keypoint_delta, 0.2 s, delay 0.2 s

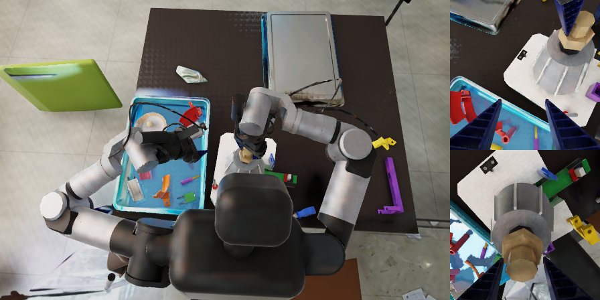R 71 1035 382, 1 100 0, 74 -1 -67, 51. L -86 1021 411, 62 70 36, 42 9 -90, 57. Camera 1341, -1 94 35, 100 1 0

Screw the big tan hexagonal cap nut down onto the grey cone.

R500500501477500446522501554 L500500500502501496498500504
